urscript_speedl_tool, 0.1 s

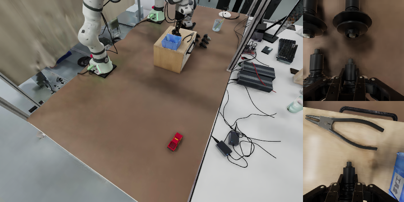R 205 625 1134, -2 100 -1, -31 -1 -95, 26. L 313 835 1387, -2 100 2, -48 1 -88, 26. Camera 858, -2 82 57, 100 2 0

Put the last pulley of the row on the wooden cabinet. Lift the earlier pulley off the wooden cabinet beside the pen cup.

speedl(in_tool([0.000, 0.000, 0.000, 0.00, 0.00, 0.00]), a=5) # right
rq_move(254) # right
speedl(in_tool([0.000, 0.000, 0.000, 0.02, 0.02, -0.05]), a=5) # left
rq_move(254) # left
